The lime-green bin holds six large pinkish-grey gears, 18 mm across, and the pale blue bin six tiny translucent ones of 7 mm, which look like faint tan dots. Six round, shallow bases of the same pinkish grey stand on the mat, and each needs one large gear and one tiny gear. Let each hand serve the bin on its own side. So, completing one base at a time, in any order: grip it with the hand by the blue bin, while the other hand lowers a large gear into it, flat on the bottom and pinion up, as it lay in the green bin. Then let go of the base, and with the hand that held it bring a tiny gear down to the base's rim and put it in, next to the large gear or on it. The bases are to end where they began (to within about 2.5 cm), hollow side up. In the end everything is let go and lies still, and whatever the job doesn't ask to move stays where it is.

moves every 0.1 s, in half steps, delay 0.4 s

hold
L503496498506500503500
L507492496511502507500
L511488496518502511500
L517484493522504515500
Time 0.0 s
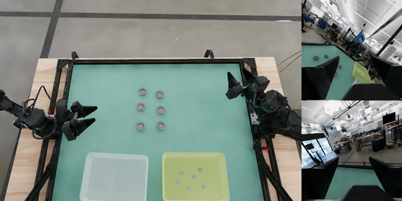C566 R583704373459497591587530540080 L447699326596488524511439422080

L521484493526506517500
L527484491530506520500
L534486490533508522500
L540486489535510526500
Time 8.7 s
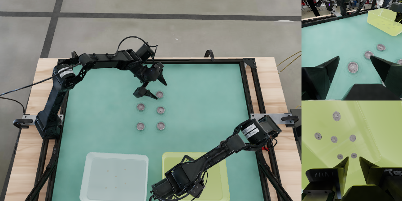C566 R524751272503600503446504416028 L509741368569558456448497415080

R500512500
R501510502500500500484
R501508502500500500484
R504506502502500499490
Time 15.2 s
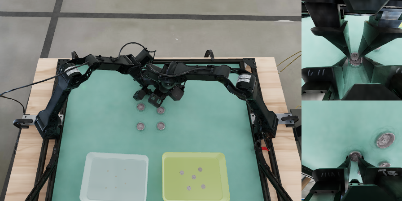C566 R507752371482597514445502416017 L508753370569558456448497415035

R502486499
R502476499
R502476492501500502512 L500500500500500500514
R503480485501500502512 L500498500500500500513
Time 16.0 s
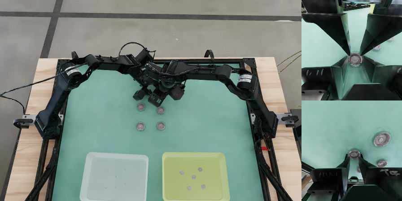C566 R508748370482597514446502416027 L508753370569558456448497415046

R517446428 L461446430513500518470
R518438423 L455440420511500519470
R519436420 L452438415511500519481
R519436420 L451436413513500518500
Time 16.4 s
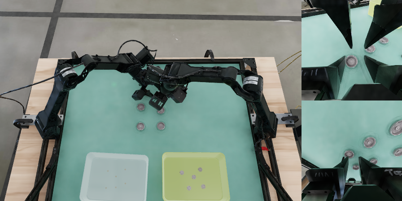C566 R510740361482597514446502416028 L505746365563565458447497415047

R519436420 L451438413514500520500
R518436418 L451438413512500521500
R520436422 L451438413511500519500
R520436422 L452436415513500518500
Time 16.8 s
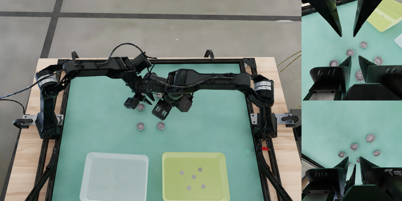C566 R513727346482597514446502416028 L496733348554576464447498415018

R518438423 L452438419513498518500
R516442427 L456442422513498518500
R515452441 L464452436513500518500
R512462452 L470460448513500518500
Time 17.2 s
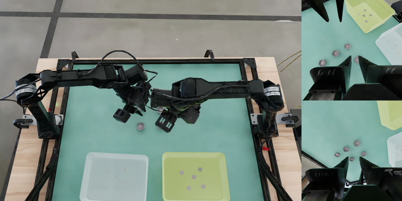C566 R516714330482597515446503416028 L487720331543586471447498416018

R506480474 L483478473507500512500
R501494493 L494494494
hold
hold
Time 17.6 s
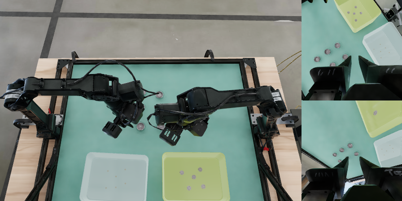C566 R519704317481597515446503416028 L479709317531593479447499416018

hold
hold
R497520483496498498500
R491570439491498492500
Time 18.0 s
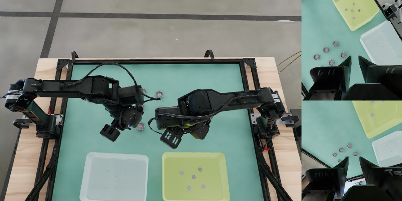C566 R519703316482597516445503416028 L478709316529594480447498415018

R495634386486498483500
R516678353482500476500
R544684354485500474500
R559660381489502476500
R550604426493502483500
R524544473498502492500
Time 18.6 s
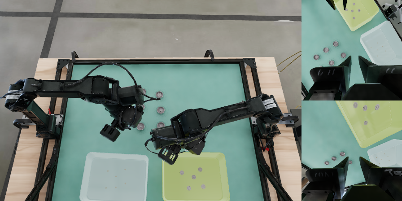C566 R519726297491599508447502415028 L478709316529593480447498415018

R504508495
hold
hold
hold
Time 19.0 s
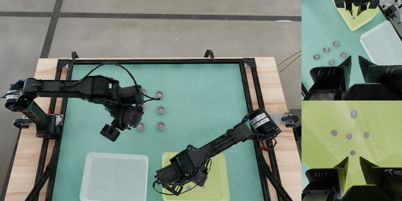C566 R528748280503600502446503416028 L478709316529593480447498415018

L500506491
L498524464499500507500
L492550429500500516500
L481572401504500523500
L467586381508502526500
L448594371510500526500
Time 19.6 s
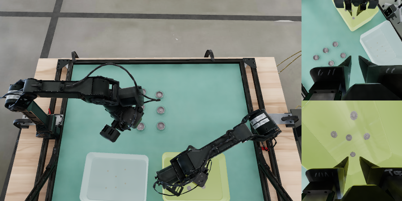C566 R528748280503600502446503416028 L478710313528594480447498415018

L433596373515500526500
L421594384519500521500
L416586400521500516500
L420574423519500512500
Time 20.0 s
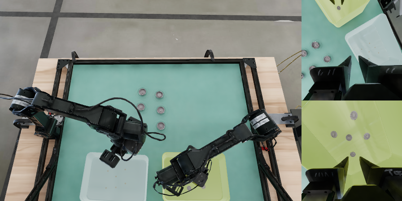C566 R528748280502600502446503416028 L472726291512598484447493416018

L436556449516500507500
L459532473509500504500
L483514491
hold
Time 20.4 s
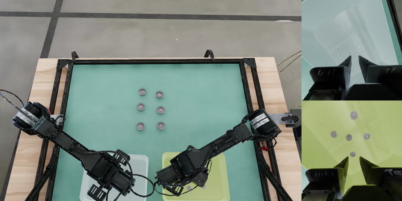C566 R528748280503600502446503416028 L455744270499600498448497415018

hold
hold
hold
hold
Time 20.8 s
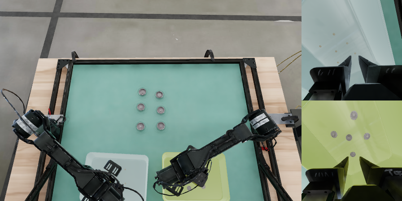C566 R528748280503600502446503416028 L450748267498600502447500415018

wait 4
R501510502 L501510497502500499495
R503520501 L499520494502500499495
R502526503 L498524497
R500526500 L499524498
R500518500 L500520500
R500512500 L499514498
R500510500 L500510500
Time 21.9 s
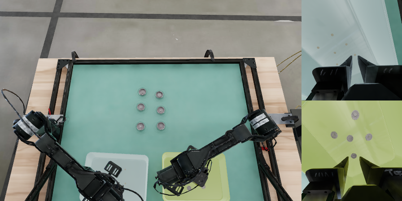C566 R529751281503600503446504416028 L450751266498600502447501415013

R500510500 L500510500
R501510502500500500483 L500508500498500501486
R500508500500500500483 L498508501500500500486
R503504501502500499489 L499502503500500500495
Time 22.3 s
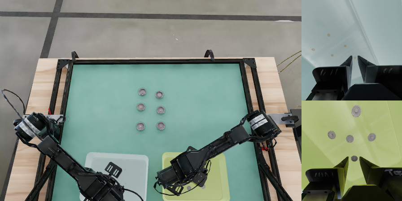C566 R529754281503600503446504416028 L450754266498600502447501415013

R503500505 L502496503501500497495
R503492505 L501486506502500499495
R502480503 L502476508
R500466500503500505506 L513462523
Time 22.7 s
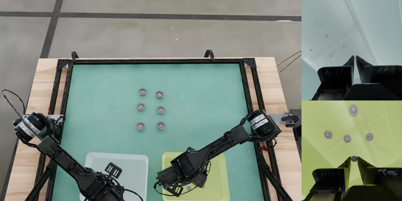C566 R528754280501600501446501416016 L450754265498600501447499415005

R497454499506500510500 L520456539
R498448504507500512500 L532448560
R497444506507500512500 L537442573
R492442527508500514500 L541440580
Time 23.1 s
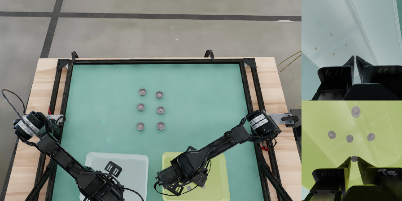C566 R529751281502600503446504416016 L451750268498600502448501415005

R485440547508500514500 L540440579
R483444567509500511500 L541444576
R478446575509500511500 L537446573
R480454566508500514500 L532456560
